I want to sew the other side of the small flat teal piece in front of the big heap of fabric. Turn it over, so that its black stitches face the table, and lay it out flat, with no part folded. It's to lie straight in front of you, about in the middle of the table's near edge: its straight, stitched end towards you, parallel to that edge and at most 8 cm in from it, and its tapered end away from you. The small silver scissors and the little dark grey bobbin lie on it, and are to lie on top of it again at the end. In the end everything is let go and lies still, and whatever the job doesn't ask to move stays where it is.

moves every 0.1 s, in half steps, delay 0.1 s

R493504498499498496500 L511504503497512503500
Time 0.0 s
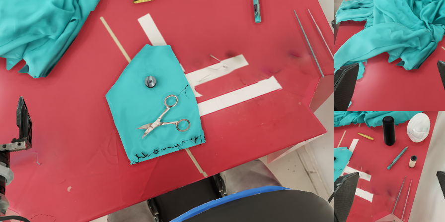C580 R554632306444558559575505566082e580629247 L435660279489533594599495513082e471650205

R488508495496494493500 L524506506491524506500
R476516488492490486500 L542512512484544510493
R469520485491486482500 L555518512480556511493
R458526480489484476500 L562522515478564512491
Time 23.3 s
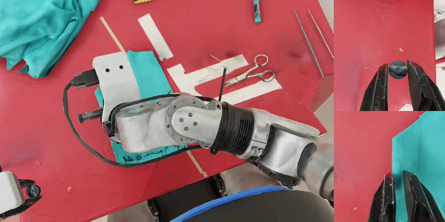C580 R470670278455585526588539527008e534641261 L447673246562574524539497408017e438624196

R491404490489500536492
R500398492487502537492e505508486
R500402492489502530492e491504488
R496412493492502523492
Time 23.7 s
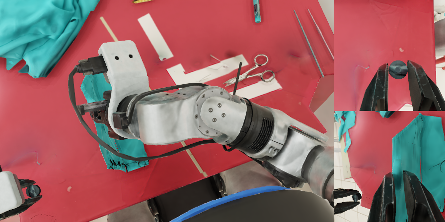C580 R469653277438576522579557523008e534641260 L447673246562574524539497408017e438624196

R488444495497500511492
R481472491
R513522501
R545556513
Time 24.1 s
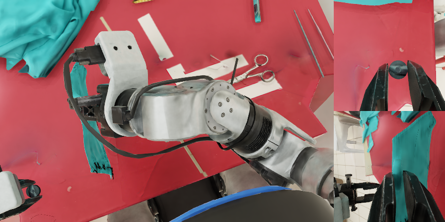C580 R467647276435573520576562522008e535641259 L447673246562574524539497408017e438624196

R572566522502500493492
R577554523505498495492
R583550524504496493492
R584552521502496493492
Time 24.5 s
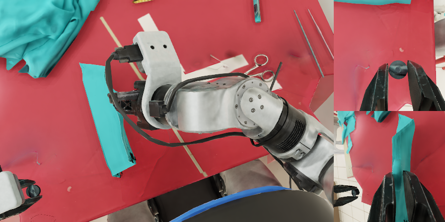C580 R483661282440577523580556522008e549643257 L447673246562574524539497408017e438624196

R585562523502496491492
R583570524504498491492e560496470
R581578526504500491492e547496467
R581580526505500488492
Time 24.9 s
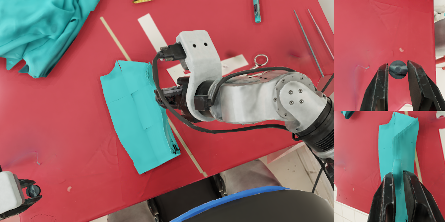C580 R497672285443579523582552524008e560642254 L447673246562574524539497408017e438624196

R573576524505500486492
R561574519505500486492
R538550511502500491492
R523528502500500494492
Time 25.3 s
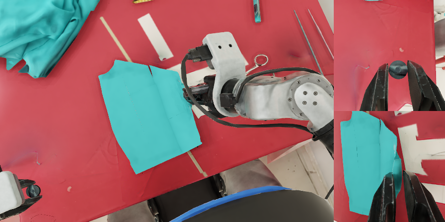C580 R505682288447581525584547526008e563641251 L447673246562574524539497408017e438624196

R512512499
R512508497
R512508497
R512508497
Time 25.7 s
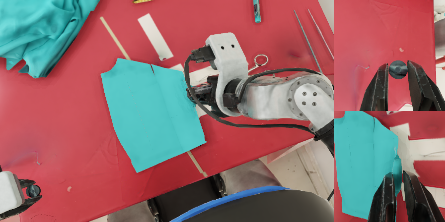C580 R506683288447581525585547526008e564641251 L447673246562574524539497408017e438624196

R506506498
R504504499
hold
hold
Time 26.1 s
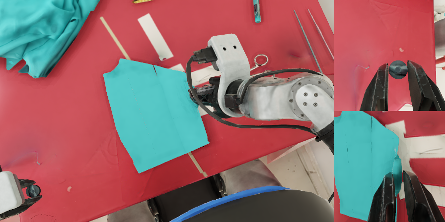C580 R506683288448582525585546525008e564641251 L447673246562574524539497408017e438624196

hold
hold
R500500500499500498518
R500500500499500498518
R500500500500500500513
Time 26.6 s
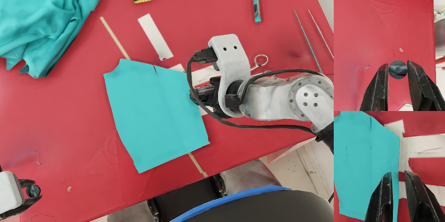C580 R507684288449582525586545525023e564641251 L447673246562574524539497408017e438624196

R496498499
hold
hold
hold
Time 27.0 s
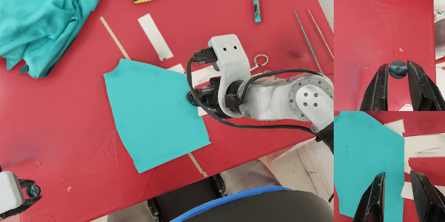C580 R507683288448582525585546525024e565640251 L447673246562574524539497408017e438624196

R506480507500496500500
R514462513501494498500
R518464512506472492500
R519478507509452487500
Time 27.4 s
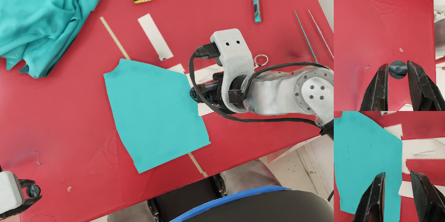C580 R508678290449583522583543535024e566637256 L447673246562574524539497408017e438623196

R522494505509440481505 Le489482505
R529506499508436477505 Le489480505
R533510501510436477500
R536510503512438476500 L503500503
